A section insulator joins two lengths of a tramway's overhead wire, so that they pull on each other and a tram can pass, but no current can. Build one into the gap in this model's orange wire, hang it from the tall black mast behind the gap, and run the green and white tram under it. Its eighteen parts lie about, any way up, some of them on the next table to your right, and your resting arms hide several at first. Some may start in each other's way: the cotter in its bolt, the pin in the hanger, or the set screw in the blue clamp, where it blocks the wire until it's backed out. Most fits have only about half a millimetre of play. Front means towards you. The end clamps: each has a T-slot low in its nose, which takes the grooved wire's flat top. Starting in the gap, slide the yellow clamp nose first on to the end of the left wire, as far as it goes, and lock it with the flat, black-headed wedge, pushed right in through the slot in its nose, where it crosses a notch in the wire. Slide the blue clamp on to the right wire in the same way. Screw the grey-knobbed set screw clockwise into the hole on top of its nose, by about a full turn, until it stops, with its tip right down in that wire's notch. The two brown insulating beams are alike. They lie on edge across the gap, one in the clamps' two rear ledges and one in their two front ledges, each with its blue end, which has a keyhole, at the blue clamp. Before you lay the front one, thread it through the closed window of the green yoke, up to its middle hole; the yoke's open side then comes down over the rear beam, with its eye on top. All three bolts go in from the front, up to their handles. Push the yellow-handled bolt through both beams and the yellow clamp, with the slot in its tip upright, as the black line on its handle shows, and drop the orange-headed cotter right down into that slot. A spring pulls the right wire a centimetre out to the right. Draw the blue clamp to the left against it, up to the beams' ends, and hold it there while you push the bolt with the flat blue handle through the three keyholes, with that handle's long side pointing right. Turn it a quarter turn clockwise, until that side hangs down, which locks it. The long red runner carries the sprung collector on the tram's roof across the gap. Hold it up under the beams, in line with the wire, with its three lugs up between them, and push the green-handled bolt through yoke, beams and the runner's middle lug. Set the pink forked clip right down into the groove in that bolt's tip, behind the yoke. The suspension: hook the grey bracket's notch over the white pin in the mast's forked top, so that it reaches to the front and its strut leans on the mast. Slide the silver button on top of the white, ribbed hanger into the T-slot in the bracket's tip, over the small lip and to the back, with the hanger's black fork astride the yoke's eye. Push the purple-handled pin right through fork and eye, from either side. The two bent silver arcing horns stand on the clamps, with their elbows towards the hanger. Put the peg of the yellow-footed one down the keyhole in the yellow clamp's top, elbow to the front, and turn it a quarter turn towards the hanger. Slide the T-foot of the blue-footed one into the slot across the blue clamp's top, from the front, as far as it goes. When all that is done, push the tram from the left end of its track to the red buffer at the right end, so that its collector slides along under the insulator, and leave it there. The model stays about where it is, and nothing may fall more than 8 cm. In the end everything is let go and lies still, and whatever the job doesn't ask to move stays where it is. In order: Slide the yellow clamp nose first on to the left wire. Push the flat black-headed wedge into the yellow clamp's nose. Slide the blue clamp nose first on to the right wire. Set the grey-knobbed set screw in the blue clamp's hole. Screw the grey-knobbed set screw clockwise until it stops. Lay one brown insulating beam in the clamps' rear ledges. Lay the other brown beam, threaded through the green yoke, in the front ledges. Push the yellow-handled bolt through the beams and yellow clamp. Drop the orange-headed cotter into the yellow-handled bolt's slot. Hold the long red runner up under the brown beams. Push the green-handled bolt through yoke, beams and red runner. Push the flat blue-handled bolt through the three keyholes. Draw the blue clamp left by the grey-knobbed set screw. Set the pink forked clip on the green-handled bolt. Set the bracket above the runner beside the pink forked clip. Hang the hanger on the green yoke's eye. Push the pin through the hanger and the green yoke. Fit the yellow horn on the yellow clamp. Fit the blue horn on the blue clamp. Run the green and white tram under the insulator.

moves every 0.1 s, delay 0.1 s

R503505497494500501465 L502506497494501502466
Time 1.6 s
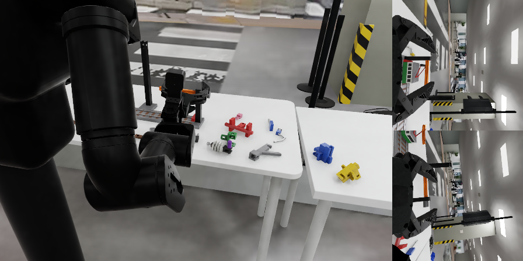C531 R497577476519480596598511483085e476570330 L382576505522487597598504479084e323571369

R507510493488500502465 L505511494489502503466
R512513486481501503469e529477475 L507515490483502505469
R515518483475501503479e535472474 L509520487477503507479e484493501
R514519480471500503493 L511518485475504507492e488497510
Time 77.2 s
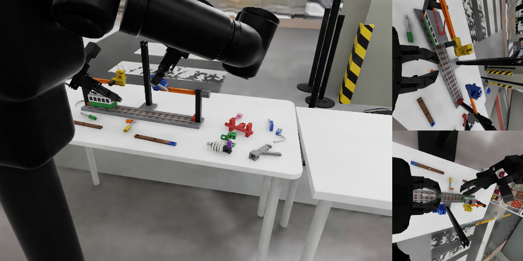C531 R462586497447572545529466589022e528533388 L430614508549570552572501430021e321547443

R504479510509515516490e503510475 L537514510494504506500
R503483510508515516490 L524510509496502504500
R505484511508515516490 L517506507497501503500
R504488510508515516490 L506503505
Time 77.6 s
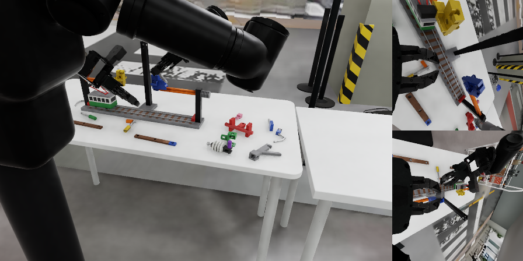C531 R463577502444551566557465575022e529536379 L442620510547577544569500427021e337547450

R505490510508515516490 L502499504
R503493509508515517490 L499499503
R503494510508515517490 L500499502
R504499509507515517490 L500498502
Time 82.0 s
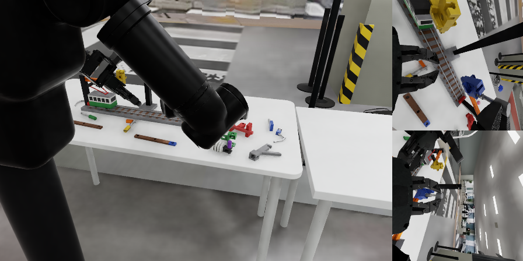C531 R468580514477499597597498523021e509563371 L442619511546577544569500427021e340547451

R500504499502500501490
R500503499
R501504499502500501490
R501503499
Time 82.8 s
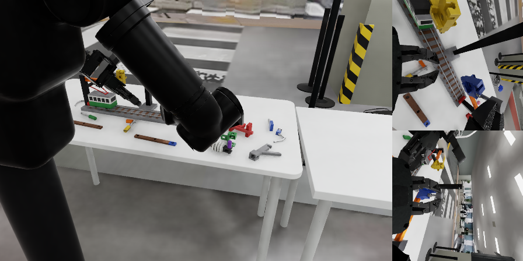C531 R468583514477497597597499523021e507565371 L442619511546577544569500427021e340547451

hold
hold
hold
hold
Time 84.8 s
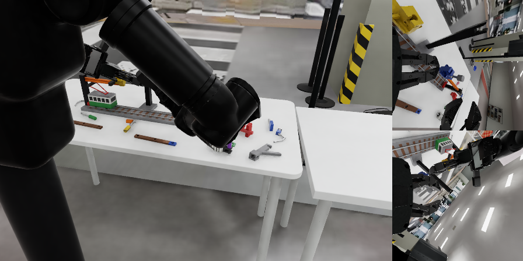C531 R466569499466471589567426502032e515559367 L453598515577549540547500412000e330544450

R501487496523500474500
R502490498523500474500
R502489499524500474500e499499517
R502491501523498474500e500497520
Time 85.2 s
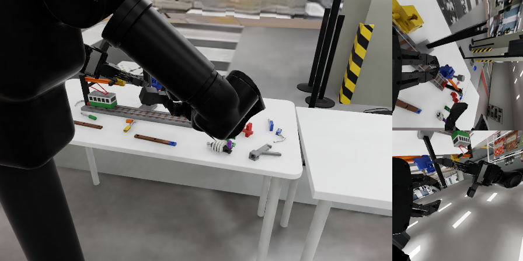C531 R465565496450459576533410473032e516557373 L453598515577549540547500412000e330544450

R504491502523497475500
R505491504523496474500
R502494504522495473500
R503494506521494473500
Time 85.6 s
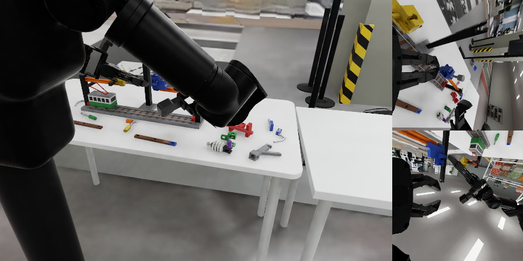C531 R464563496428461557501417445032e517553382 L453598515577549540547500412000e330544450

R503495506521492472500
R504496507520491472500
R504497508518490472500
R502498509517488471500
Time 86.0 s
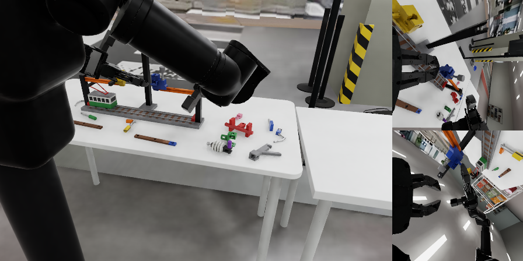C531 R465564497409483537480440422032e518546394 L453598515577549540547500412000e330544450

R502498510516487471500
R503498511515487471500
R503500510514486471500
R502501510512485471500
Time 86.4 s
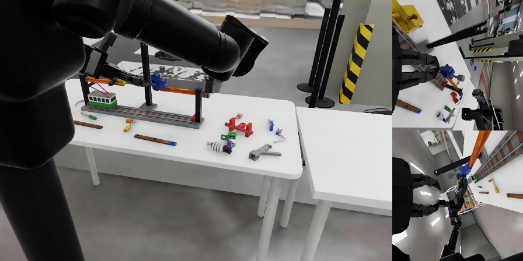C531 R466566500403519517477468408032e517535407 L453598515577549540547500412000e330544450

R502501511511484470500
R503501512510484470500
R503502512509484470500
R503505512508483469500
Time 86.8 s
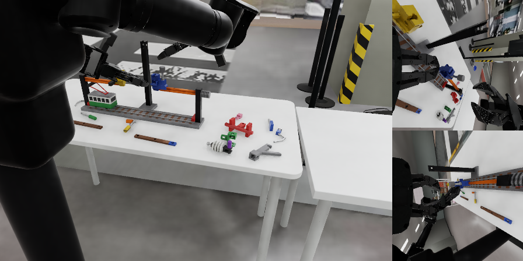C531 R467570505419559501490489401032e511523419 L453598515577549540547500412000e330544450

R503505513507483469500e478465528
R503505513506484471500e476466525
R507508513506485470500
R506509512505488475500
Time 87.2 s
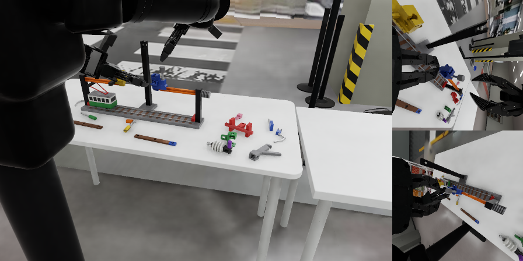C531 R469573510453588493511498401032e502513429 L453598515577549540547500412000e330544450

R503507511505489481500
R504506509503493487500
R502504507502495491500e487485507
R502502503501498495500e494487503
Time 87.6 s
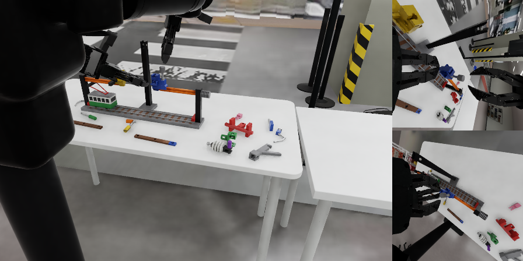C531 R468576514472596494523500403032e495508433 L453598515577549540547500412000e330544450

R507500500500499496500
R503500500
hold
hold
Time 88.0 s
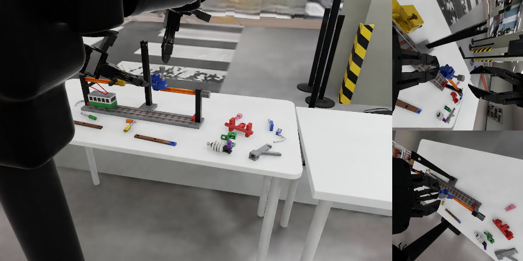C531 R470576514475597494523500403032e494506434 L453598515577549540547500412000e330544450

hold
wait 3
R499505499 L502501501
R497511498 L504502502
R496514499500500499500 L505502502
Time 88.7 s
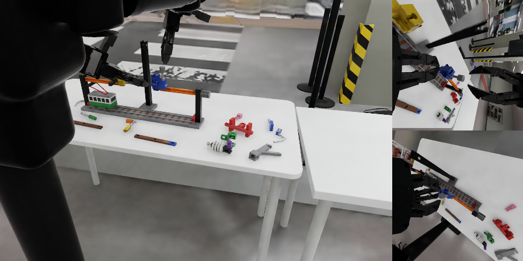C531 R469578514475597493524499403032e494506434 L454599515577549540547500411000e330545450

R497514499 L504502502
R496512499e499497501 L504501502
R497511499e499496501 L504501503
R501505500500500498482 L502500502
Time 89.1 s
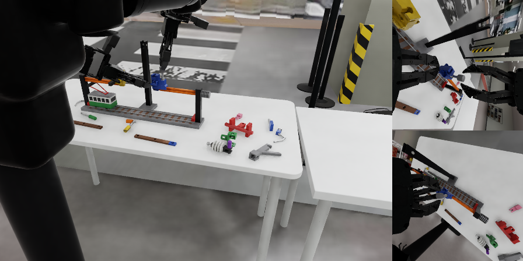C531 R468583513476597493524499403032e493507434 L455600515577550540547499411000e332545450

R500500501501500500482 L500499502
R499498502501500500486 L500498502
R500498501500500500494 L500498502
R499498501500500500494 L500498501
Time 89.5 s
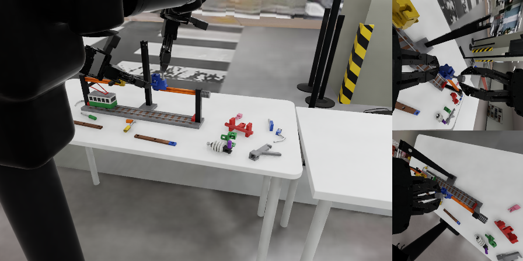C531 R468584513477597493524499403022e494507434 L455600516577550540547499412000e333545450

R499499501500500500494
R500499501501506500504
R500499501501512500500
R499499500501520500500
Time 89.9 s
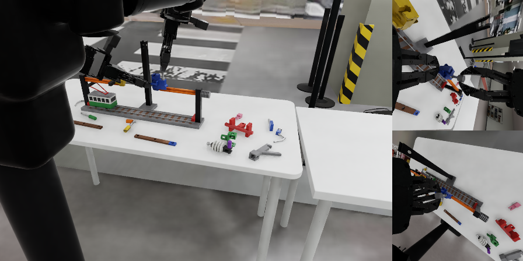C531 R468583513476597496515499401022e496505433 L455600516577549540547500412000e333545450

R499500500500526500500
R499500500500529500500
R499499500501531500500
R499499500501532499500
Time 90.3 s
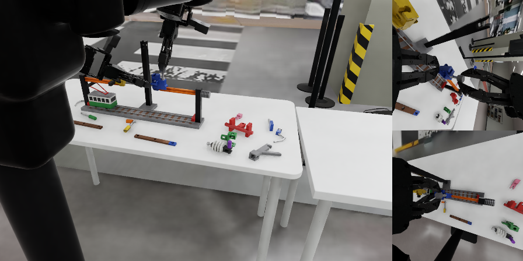C531 R468584513476597506471499404022e501503430 L455600516577549540547500412000e333545450

R499499500501532499500
R499499501501532500500
R499499501501533500500
R498499502501533500500
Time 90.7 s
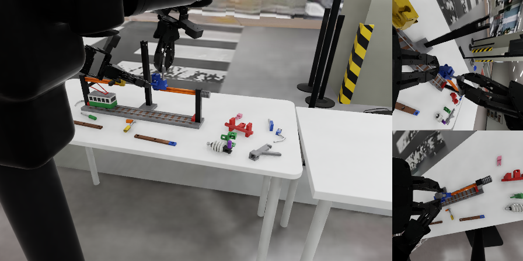C531 R469584513484597517430501429022e500505431 L455600516577549540547500412000e333545450

R499499502501533501500e485518507
R499499502501534502500e484518507
R500499502501536501500
R500499502501541501500e488530501
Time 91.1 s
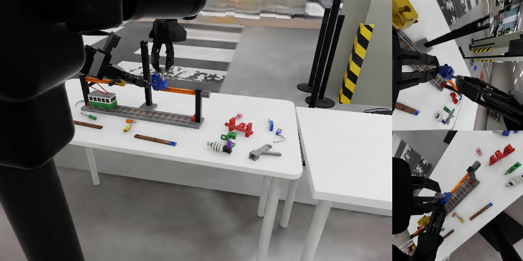C531 R468584514492597524408502461022e496511432 L455600516577549540547500412000e333545450

R501499500500546501500e497538495
R502499498499553502490e504545489
R504499494497560502490e508548484
R508500490495564503504e509547483 L503499498
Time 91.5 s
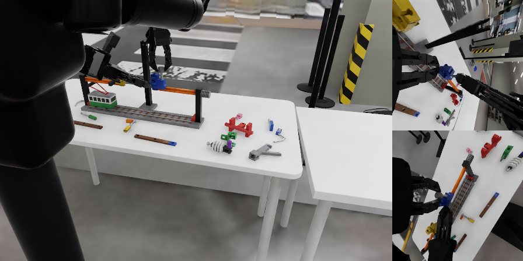C531 R466584518501595532400503493022e495519431 L454600517576550541548500412000e333545450

R510501483493564503490e507541484 L505499496
R505501477492553504493e504529488
R497500482494539504494e500517493 L498501501
R497500491498522501493 L498501501
